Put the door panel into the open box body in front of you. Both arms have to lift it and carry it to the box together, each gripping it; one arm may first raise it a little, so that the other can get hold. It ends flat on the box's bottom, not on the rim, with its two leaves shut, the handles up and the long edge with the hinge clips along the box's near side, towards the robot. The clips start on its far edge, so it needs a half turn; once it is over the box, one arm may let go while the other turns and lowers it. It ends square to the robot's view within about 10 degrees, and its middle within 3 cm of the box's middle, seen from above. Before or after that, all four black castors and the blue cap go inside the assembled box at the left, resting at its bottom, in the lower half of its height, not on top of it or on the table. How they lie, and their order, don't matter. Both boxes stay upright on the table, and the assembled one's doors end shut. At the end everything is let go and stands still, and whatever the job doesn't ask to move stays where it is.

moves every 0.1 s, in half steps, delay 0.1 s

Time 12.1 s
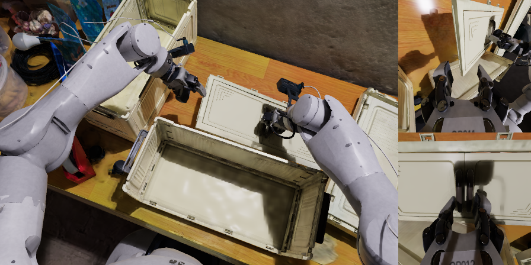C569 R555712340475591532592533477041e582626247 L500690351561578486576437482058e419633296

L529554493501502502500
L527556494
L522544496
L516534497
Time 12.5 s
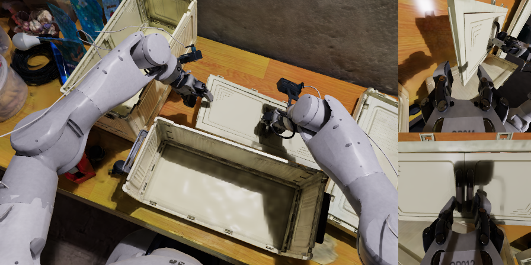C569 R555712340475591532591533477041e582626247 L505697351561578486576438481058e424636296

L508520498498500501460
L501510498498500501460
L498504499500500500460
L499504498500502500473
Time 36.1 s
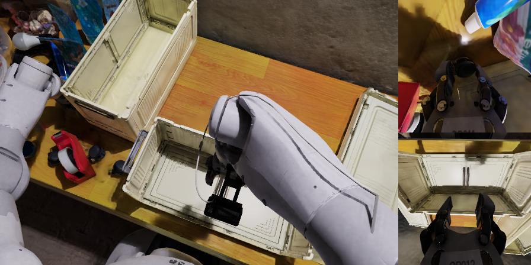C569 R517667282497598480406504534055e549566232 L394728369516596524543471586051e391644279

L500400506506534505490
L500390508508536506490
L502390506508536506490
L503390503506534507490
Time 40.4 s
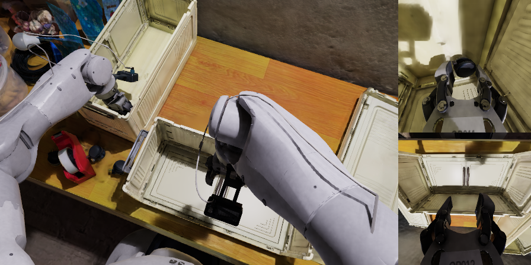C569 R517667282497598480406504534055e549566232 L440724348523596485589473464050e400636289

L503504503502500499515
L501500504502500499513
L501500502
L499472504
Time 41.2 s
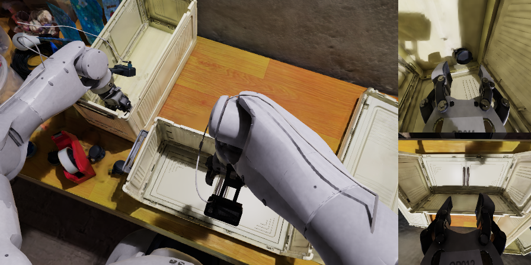C569 R517667282497598480406504534055e549566232 L438713349521597488590476463064e395630288

L466390527523502506500
L464388519521502506500
L458388515521502506500
L449394503518502505500
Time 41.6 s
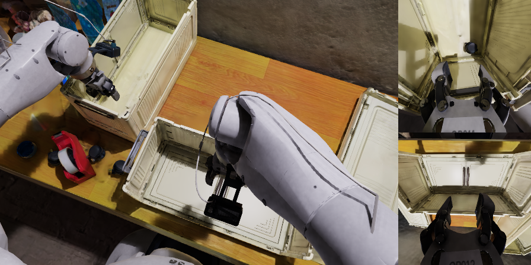C569 R517667282497598480406504534055e549566232 L430692354516599502590487459064e385620284

L438400494518502505500
L461440495511502503500
L491476498
L503498497
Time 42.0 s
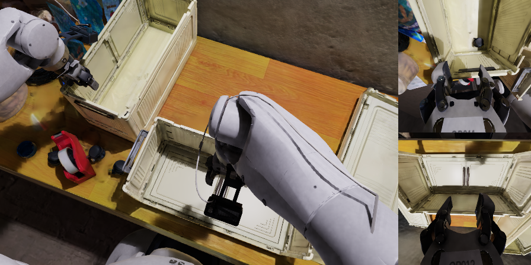C569 R517667282497598480406504534055e549566232 L420677354513598512590493457064e377614277

hold
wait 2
L481486491502500501500
L457476484
L440480474504500501500
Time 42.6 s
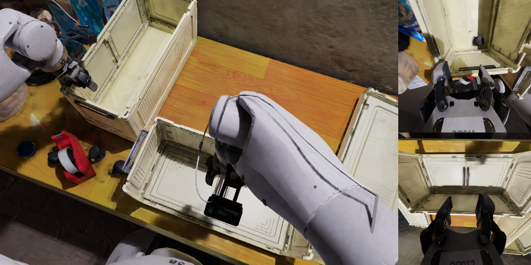C569 R517667282497598480406504534055e549566232 L420676353513598512590494456064e377613276

L436494469
L436502469504500501500
L439514470
L440526468
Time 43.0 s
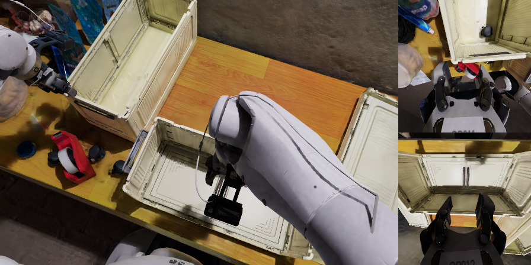C569 R517667282497598480406504534055e549566232 L406674346512598515590495456064e369610265

L442534467
L443538469498498501508
L443542469500498500508
L445544469500498500506
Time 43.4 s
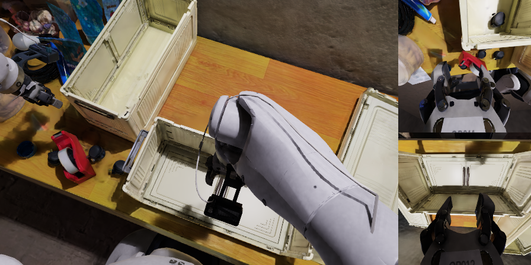C569 R517667282497598480406504534055e549566232 L394680340512598515590495456069e364608257

L445548470501498502508
L448550474501500502507
L450552473
L449554478501498502506
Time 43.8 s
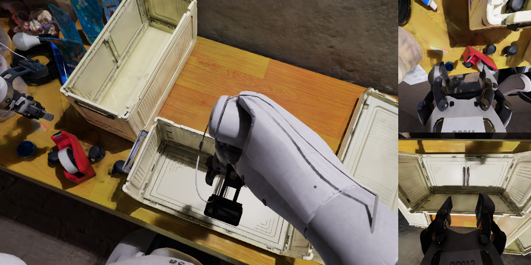C569 R517667282497598480406504534055e549566232 L385688336512598516590496456078e362607252

L448556478501496502506
L448556478
L448556478501498502500
L446556479
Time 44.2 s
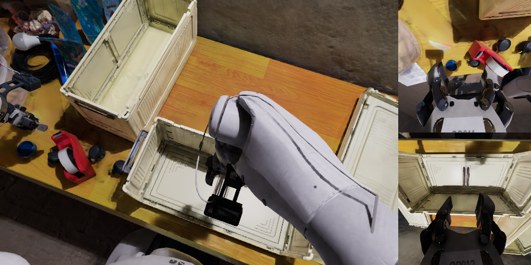C569 R517667282497598480406504534055e549566232 L376698332511598516590497457084e362606250

L448554478501496502500
L446554479
L448552478499498502500
L448548480
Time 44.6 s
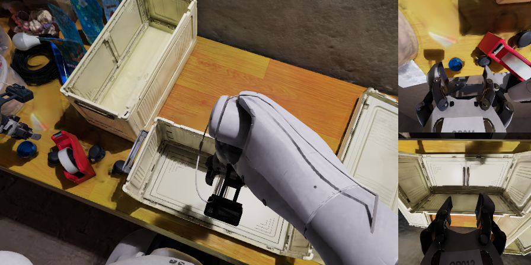C569 R517667282497598480406504534055e549566232 L365710328510598517591498458084e362607250

L465532488499498502500
L472526490
L472522492500498500500
L472522490
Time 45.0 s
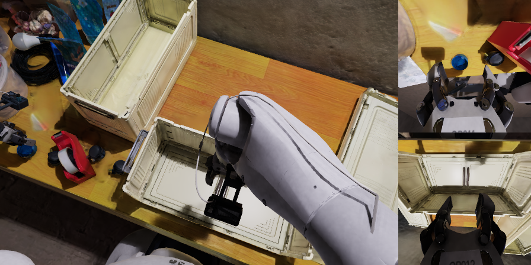C569 R517667282497598480406504534055e549566232 L359715326509598517591499459084e362608252

L476518490498496501500
L483516493
L484512496
L487510498
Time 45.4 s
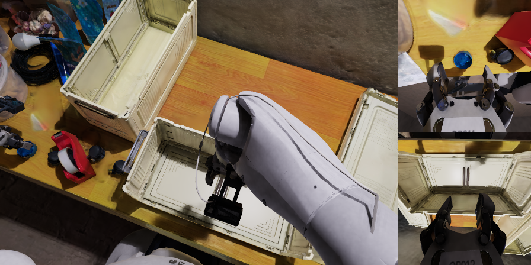C569 R517667282497598480406504534055e549566232 L354719324508598516592499460084e363609253

L489510497
L491510497
L491508497
L491508497
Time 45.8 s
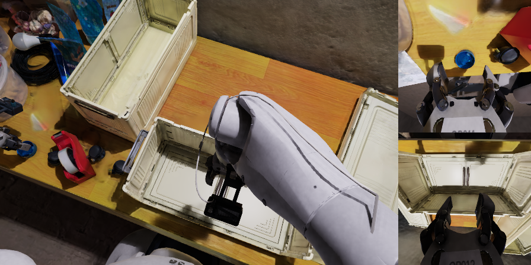C569 R517667282497598480406504534055e549566232 L352720323508598516592499460084e363609254

L493506498
L496504499
hold
hold
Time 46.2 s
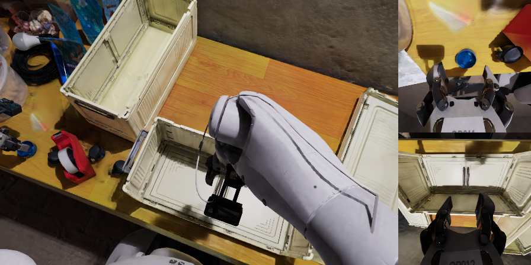C569 R517667282497598480406504534055e549566232 L351721323508598516592499461084e363610254

hold
L502522493
L504542486
L503554489
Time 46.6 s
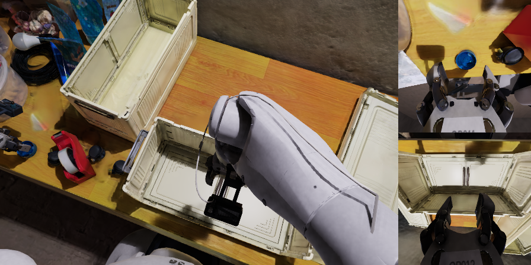C569 R517667282497598480406504534055e549566232 L351724322509598516592499460084e363611255

L499554498
L498540501
L496526499
L496510501501498502460
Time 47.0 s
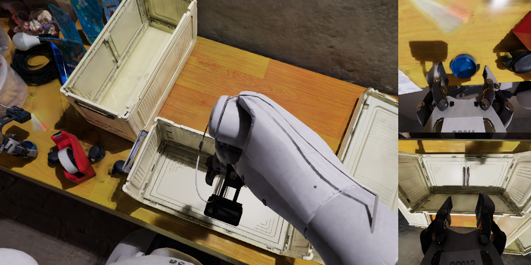C569 R517667282497598480406504534055e549566232 L352732322509598516592498460084e365615259

L498504501501498502460
L500500500500500500460
L500500500500500500460
L500500500500500500460
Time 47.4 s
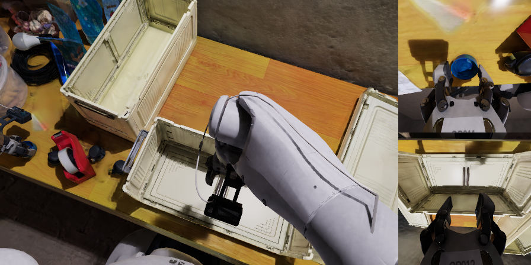C569 R517667282497598480406504534055e549566232 L352733322508598516592499461060e365615259

L498500501500500500460
L515480508
L532462516
L553434530
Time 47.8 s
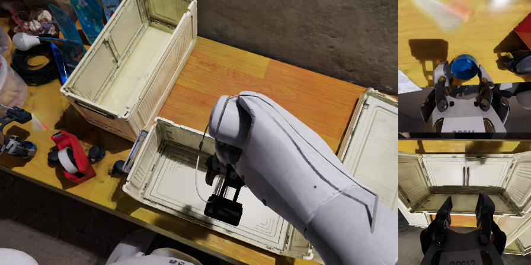C569 R517667282497598480406504534055e549566232 L353732322507599515592499461060e365614258

L562420534
L564408539
L561406538506500498490
L559404537508500498490
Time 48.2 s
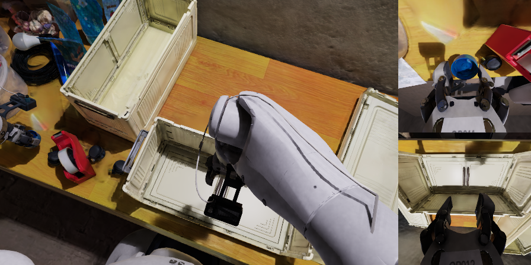C569 R517667282497598480406504534055e549566232 L363717327507599515592499461060e363609254

L558406533
L558406535
L558404535506502498490
L559404537506502498490
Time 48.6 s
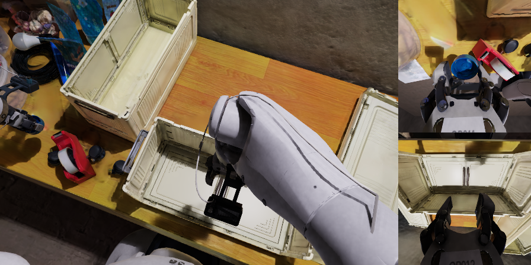C569 R517667282497598480406504534055e549566232 L374699332508598517592500461060e362607251

L558406535506500500490
L566412541506500500490
L573418541506502498490
L548448527
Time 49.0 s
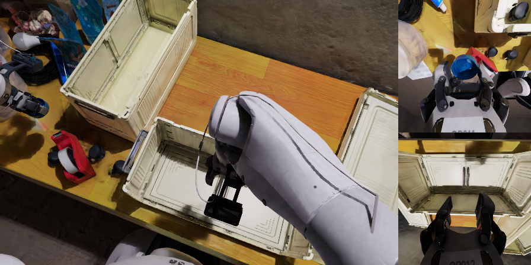C569 R517667282497598480406504534055e549566232 L384684338507598519592501462060e362606251

L516478512
hold
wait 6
L520484511502500499490
L540470521
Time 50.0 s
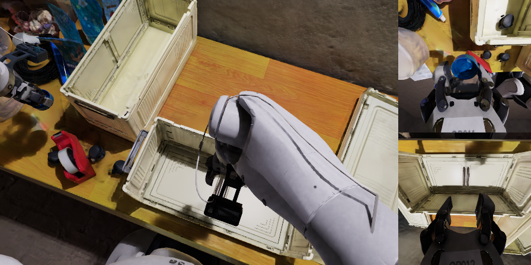C569 R517667282497598480406504534055e549566232 L390677341508597521592501461060e363607255

L560468534506500500490
L565474537506500500490
L569480534
L568492538504502499490
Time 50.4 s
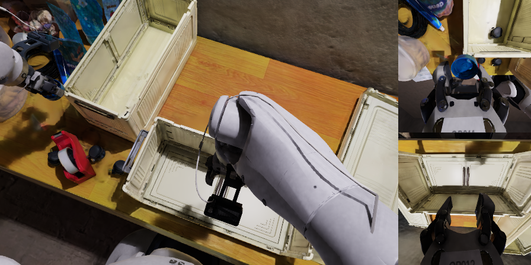C569 R517667282497598480406504534055e549566232 L399672346507597523592502462060e365609260

L566504539506500498490
L565512537
L563522537504500499490
L560532539504500501490
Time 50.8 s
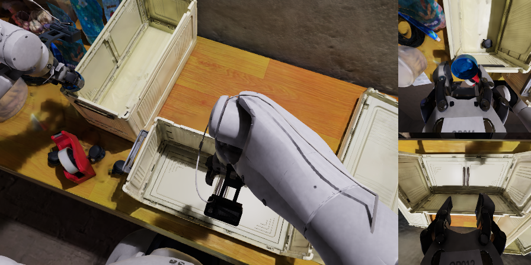C569 R517667282497598480406504534055e549566232 L413673354508596526592503462060e372612270

L555542536
L549552531502500499490
L542558529
L540564528
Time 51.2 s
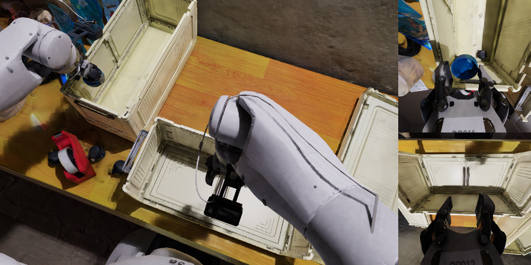C569 R517667282497598480406504534055e549566232 L424680362508596528592503462060e378615278

L537566526502500501490
L533568526
L528570523
L526572524
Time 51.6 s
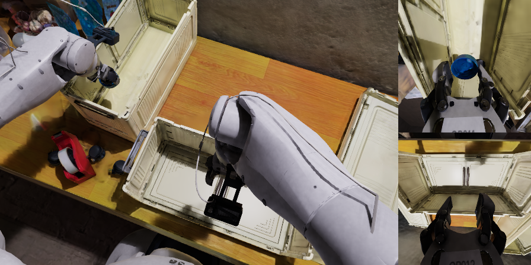C569 R517667282497598480406504534055e549566232 L431692367508595529592504462060e385620284

L526572524502500499490
L526572524
L526572524502500501490
L526572524e548546515
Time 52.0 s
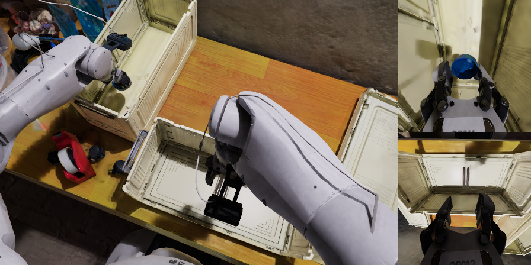C569 R517667282497598480406504534055e549566232 L437705373508595531593504462060e393626288

L526572524502500501490e552548512
L531570526504498499490
L529566529506498500490
L529566529506498500490
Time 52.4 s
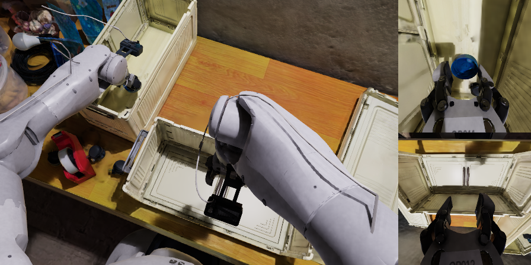C569 R517667282497598480406504534055e549566232 L441717377507594532593506462060e403634291

L523554520
L517540514502500501490
L505518509502500501515
L501508502502500499515
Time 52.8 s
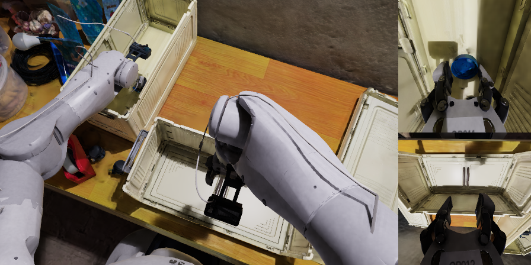C569 R517667282497598480406504534055e549566232 L447726382507593535593507463060e414639293

L500502500502500499513
hold
L503474497
L500446494
